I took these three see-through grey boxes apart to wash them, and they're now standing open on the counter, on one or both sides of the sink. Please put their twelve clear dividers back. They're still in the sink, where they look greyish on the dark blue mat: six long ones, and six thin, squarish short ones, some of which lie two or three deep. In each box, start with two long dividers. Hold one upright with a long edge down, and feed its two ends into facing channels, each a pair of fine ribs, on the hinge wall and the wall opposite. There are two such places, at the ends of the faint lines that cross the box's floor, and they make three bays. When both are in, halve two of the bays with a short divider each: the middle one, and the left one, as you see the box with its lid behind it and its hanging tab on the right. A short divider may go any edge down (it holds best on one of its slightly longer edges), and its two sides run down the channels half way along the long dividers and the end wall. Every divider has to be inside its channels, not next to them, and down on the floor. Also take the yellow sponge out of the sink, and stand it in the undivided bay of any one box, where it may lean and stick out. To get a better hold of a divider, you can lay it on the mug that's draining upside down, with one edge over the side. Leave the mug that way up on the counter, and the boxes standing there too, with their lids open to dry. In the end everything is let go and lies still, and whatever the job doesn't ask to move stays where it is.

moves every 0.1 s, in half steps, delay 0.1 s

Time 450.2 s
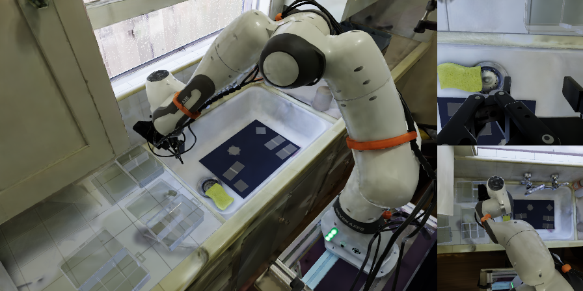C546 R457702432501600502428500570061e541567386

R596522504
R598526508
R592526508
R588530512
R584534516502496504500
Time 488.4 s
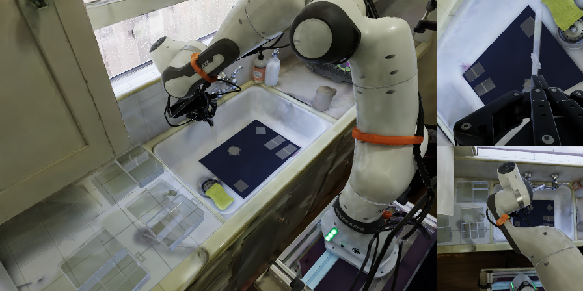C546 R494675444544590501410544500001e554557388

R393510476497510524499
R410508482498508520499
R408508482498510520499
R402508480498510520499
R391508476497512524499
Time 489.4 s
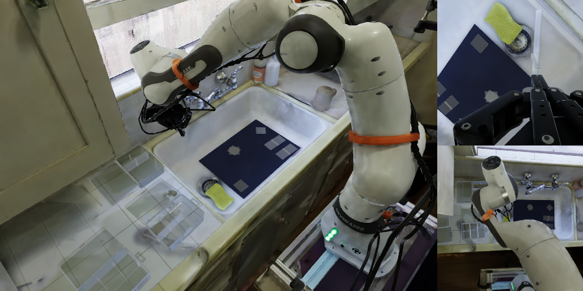C546 R465679434524597499404524510001e547563388

R406504478498510520499
R400506478498510520499
R391506476499512524499
R408504482500510520499
R406508480500510520499
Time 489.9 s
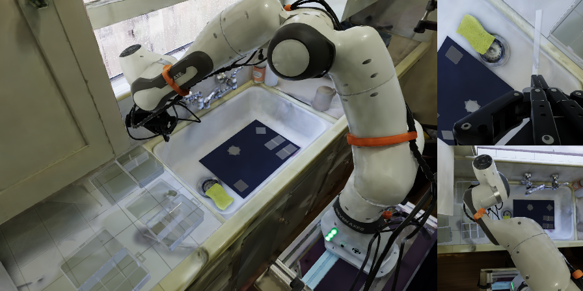C546 R451681429515599499402515515001e542567387

R406508482498510520499
R406508482498510520499
R414512484498508518499
R424514486498508516499
R434514491498506514499
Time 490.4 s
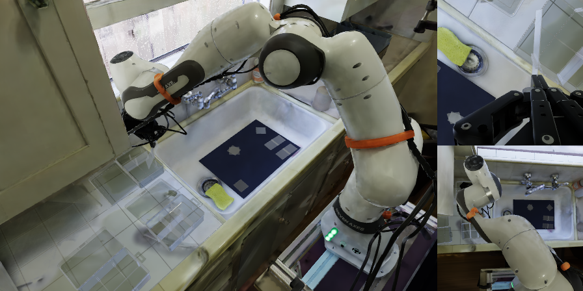C546 R440684425508600500402508518001e539571387

R442512495498506514499
R450510499498506512499
R460510501498504510499
R464508501498504510499
R468508503498504508499
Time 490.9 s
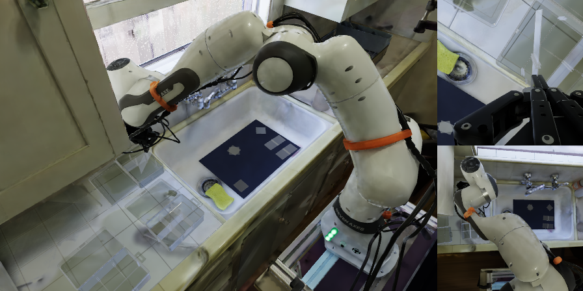C546 R434688423504600500402504520001e536574387

R468508503498504508499
R470506503498504508499
R472502505498502508499
R474498505498502508499
R476492505498502508499
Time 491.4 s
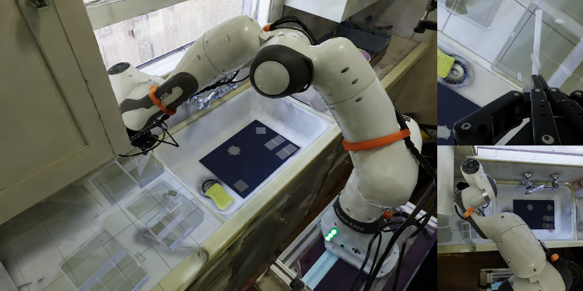C546 R433691423503600500402503521001e535576387

R478490506498502506499
R478490506498502506499
R478490506498502506499
R482492506
R488496504
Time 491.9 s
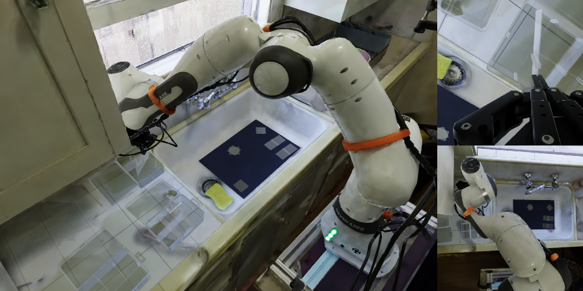C546 R431690423501600500403502522001e534577387

R494500502
hold
hold
hold
hold
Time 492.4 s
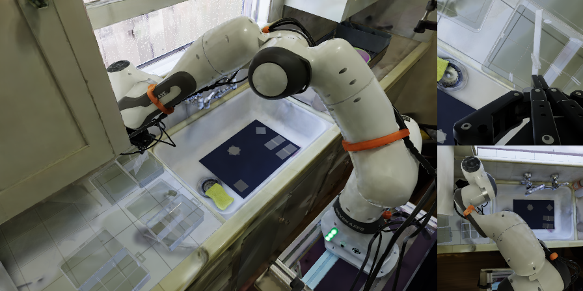C546 R430690424501600499403501523001e534577387

hold
hold
R500506502500498496499
R500514504502498492499
R500522504502498492499
